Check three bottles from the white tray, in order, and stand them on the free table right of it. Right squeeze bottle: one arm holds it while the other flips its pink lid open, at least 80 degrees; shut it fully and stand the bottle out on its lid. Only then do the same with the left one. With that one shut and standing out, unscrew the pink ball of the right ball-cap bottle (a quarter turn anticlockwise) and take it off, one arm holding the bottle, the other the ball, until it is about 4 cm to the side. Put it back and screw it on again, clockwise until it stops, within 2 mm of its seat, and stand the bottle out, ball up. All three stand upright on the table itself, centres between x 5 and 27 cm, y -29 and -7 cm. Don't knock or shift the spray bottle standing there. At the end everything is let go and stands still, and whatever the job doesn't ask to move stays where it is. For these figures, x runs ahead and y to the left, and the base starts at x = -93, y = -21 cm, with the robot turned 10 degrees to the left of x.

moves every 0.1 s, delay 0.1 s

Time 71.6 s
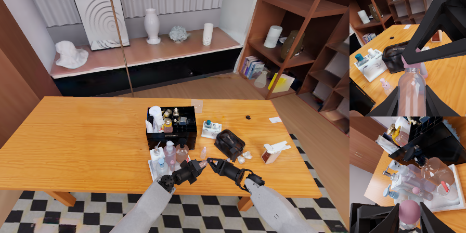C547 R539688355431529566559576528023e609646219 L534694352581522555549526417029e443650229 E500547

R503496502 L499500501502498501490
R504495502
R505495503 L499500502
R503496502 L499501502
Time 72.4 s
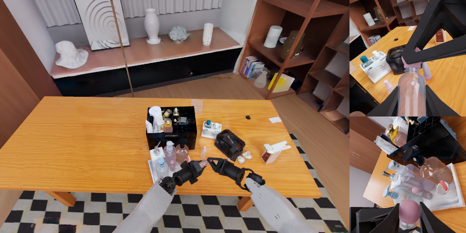C547 R539687355432531566559576526023e609646218 L534693353579521557551528419029e443651228 E500547

R502498502
R501499501
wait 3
L500501500500500500517
L500501500500500500517
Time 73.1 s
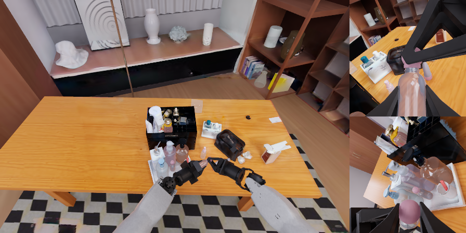C547 R539686355432531566559577525023e609646218 L534693353579520557551529419029e443651228 E500547

L500501500500500500516
hold
R498501498
hold
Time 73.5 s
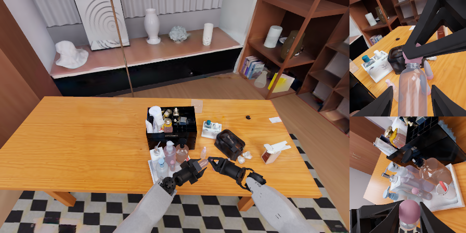C547 R540686356432531567559577525023e609646218 L534693353579521558552529420045e443651228 E500547

hold
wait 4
L493498495
L487496491
L475494481
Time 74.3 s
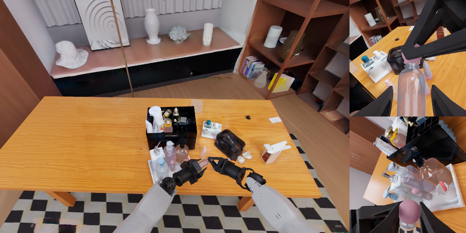C547 R540686356432531567559577525023e609646218 L533692352579520558552529419045e442651227 E500547

L465495475
R501504502501500496490 L457493469
R501508504502500493490 L455491466
R502515508504500487490 L462490470
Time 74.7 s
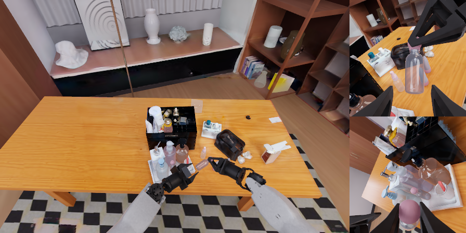C547 R540687356433532567561575526023e609646219 L520688343579520558552529420045e431649217 E500547

R503518513506501483490 L470491476
R505521516507501479490 L481494484
R505522517508501477490 L488494488
R504524517508501476490 L494497494
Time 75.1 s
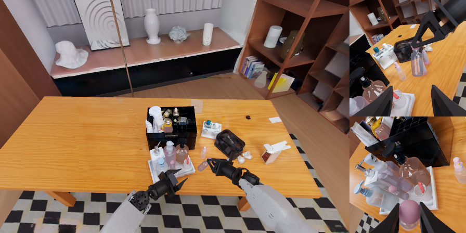C547 R541696359443543570578554531023e609645223 L509685335579521558552529420045e421646209 E500547

R505523517508501476490 L498499496
R504526517507501478490
R503528517507501479490
R501537515506501482490
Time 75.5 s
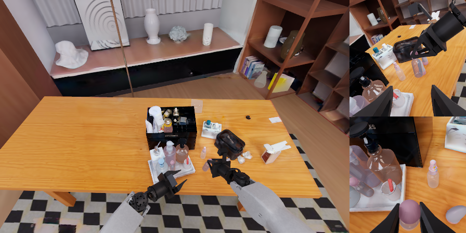C547 R544708365460552576592520535023e607645229 L508684334579521558552529419045e420645207 E500547

R498543513505500485490
R499540508503501491490
R498532505501501497490
R498520503
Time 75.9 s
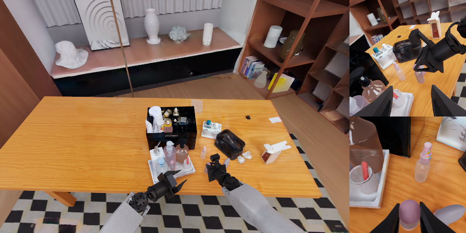C547 R545724367470554579594501535023e601646235 L508684334579520558552529419045e420645207 E500547

R499513503
R497507502
R496504502
R496502501
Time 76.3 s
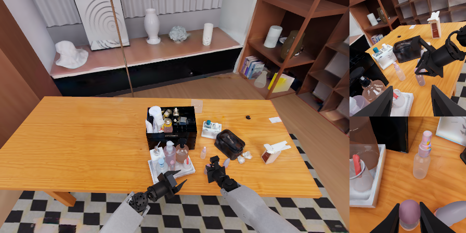C547 R545729368471553579594501534023e597647237 L508684334579520558552529419045e420645207 E500547

R497502500
R498502499
R498502500
R498502500
R499502499
R499501498
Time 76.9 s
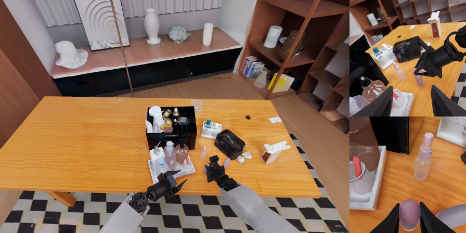C547 R544729369470553580594501534023e597647238 L508684334579520558552529419045e420645207 E500547

R500501499
hold
R500500500500500500528
R500501499500500500528
R500500500500500500525
R501498502500500500506
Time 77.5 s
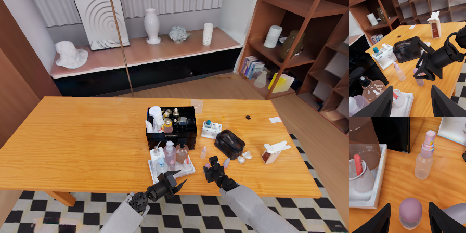C547 R544729369470553579594501535047e596647238 L508684334579520558552529419045e420645207 E500547

R501498501
hold
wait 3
R503494492
R506489484
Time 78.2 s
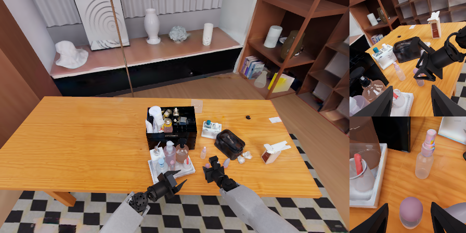C547 R544729368470554579594501535050e598647236 L508684334579520558552529419045e420645207 E500547

R512480470
R520476459
R520472459
R517473466
